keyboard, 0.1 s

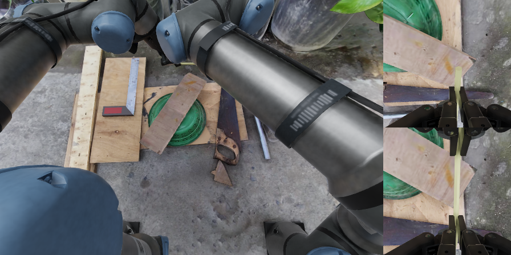R 38 504 417, -1 100 0, 0 0 100, 5. L -57 509 418, 41 91 0, 0 0 100, 5. Camera 704, -1 95 31, 100 1 0

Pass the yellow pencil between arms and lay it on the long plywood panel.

R> r9 z40 L> x5
